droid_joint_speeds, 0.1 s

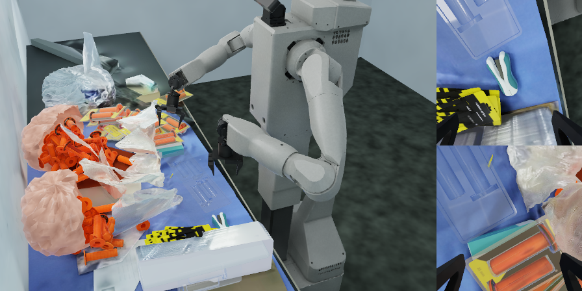R joints 11 -65 11 115 -1 -35 51, 446 -341 191, 28 29 -92, 93 -33 18, 89. L joints 38 58 -67 -131 -38 47 92, 342 160 237, 1 3 -100, -94 34 0, 89. Torso joints -170. Base. Head 0 44. Camera 831 1459 1316, -28 -78 -56, -94 33 0

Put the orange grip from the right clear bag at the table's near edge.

[0.00, 0.00, 0.00, 0.00, 0.00, 0.00, 0.00, 0.01, 0.00, 0.00, 0.00, 0.00, 0.00, 0.00, 0.00, 0.01, 0.000, 0.049, 0.005, 0.00, 0.00, 0.00]
